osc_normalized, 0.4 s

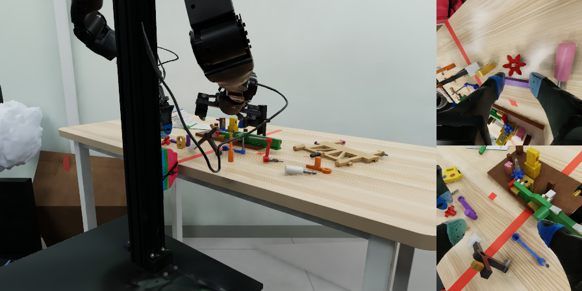R 262 -21 83, 50 66 -56, 69 -69 -21, 94. L 207 151 30, -16 -51 -85, 31 79 -53, 33. Camera -400 -547 230, 75 61 -25, 63 -77 0

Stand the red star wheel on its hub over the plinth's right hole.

[0.000, 0.000, 0.000, 0.000, 0.000, 0.000, -0.98, -0.001, -0.012, -0.018, -0.007, -0.014, -0.004, 1.00]
